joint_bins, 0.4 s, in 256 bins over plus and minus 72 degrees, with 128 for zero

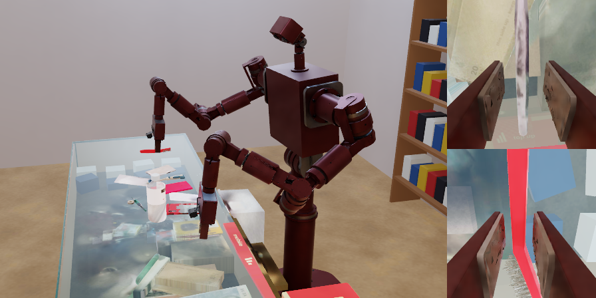R joints 159 -74 -94 -71 15 129 6, 500 -391 18, 8 -1 -100, -13 -99 0, 17. L joints 17 72 -45 -71 -51 108 -21, 534 396 15, 12 -3 -99, -23 -97 0, 26. Camera 951 1743 806, -32 -88 -34, -94 34 0

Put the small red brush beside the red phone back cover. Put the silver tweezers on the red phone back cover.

127 126 132 128 122 128 125 0 128 128 128 128 128 128 129 0
